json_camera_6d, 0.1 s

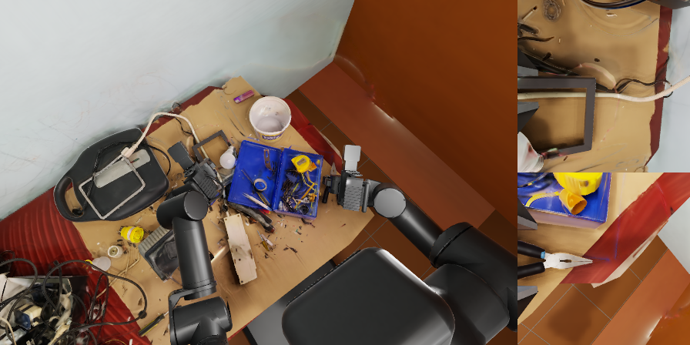R 265 26 1007, 4 -13 99, 100 9 -3, 55. L -190 -24 1003, -14 -30 94, 82 -56 -6, 26. Camera 1033, 0 -30 -95
{"right": {"position": [0.265, 0.026, 1.007], "rotation": [0.083, -0.987, -0.134, 0.996, 0.088, -0.028], "gripper": 0.055}, "left": {"position": [-0.190, -0.024, 1.003], "rotation": [-0.550, -0.769, -0.327, 0.824, -0.564, -0.057], "gripper": 0.026}}

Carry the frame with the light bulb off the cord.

{"right": {"position": [0.264, 0.018, 0.954], "rotation": [-0.055, -0.988, -0.147, 0.998, -0.058, 0.020], "gripper": 0.056}, "left": {"position": [-0.192, -0.021, 1.028], "rotation": [-0.547, -0.775, -0.316, 0.827, -0.559, -0.058], "gripper": 0.026}}
